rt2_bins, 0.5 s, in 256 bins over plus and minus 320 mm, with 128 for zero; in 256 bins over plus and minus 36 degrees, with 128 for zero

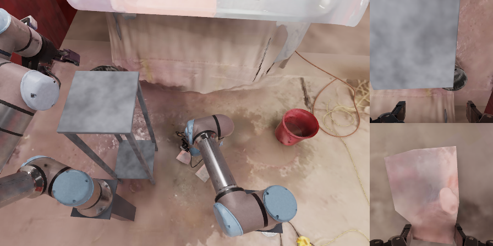R 499 -38 50, 0 0 -100, 57 82 0, 64. L 378 410 1074, 46 2 -89, -1 100 1, 88. Camera -134 -39 1645, 47 3 -88, 7 -100 1

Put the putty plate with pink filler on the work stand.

0 119 130 180 128 128 101 102 128 128 128 128 128 128 0
